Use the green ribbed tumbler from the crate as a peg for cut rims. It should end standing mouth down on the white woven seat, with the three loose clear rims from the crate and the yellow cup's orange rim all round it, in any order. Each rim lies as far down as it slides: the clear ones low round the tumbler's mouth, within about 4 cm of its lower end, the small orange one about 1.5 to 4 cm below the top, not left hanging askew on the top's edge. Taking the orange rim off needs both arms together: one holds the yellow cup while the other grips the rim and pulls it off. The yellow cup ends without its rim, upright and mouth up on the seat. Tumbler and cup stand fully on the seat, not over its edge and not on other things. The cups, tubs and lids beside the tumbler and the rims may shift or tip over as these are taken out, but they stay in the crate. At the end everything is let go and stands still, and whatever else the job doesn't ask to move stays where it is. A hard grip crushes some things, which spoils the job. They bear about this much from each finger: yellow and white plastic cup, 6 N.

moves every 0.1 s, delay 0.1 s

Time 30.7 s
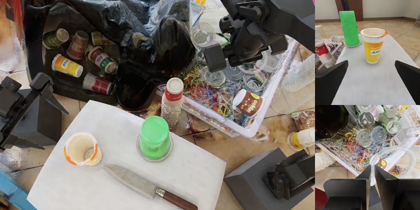C568 R555636330511598519594483530005 L446630286584531457453504412086

R473470480503470495496
R472472479503469496496
R473474479503469496496
R473475479503469496496
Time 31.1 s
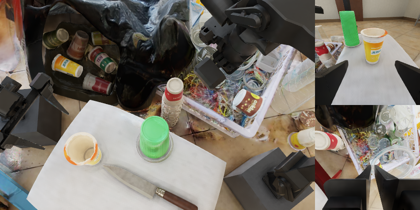C568 R546625322507596526571477566005 L446630286584531457453504412086

R473477480504470496496
R472478479504470497496
R472479478504469497496
R471479478504469497496
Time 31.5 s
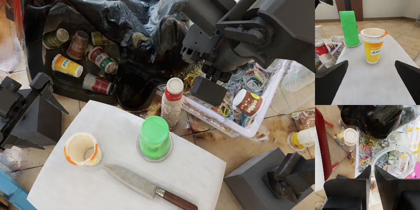C568 R536615316498595532537471588005 L446630286584531457453504412086

R472480475504469497496
R473483472504469496496
R473487465503469496496
R473489460502469496496
